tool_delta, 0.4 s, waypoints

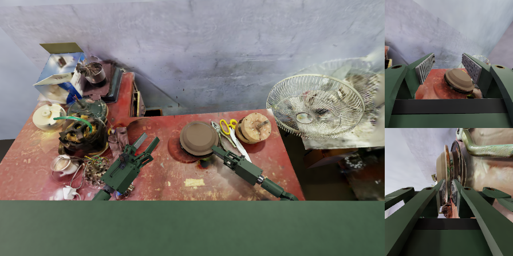R 105 758 354, -75 12 65, 9 99 -8, 14. L -162 620 340, 51 0 86, 81 -34 -47, 59. Base. Head 0 58. Camera 811, 0 85 53, 100 0 0

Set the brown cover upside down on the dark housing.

R500500489500500500509 L500500500500500500501 B500500500
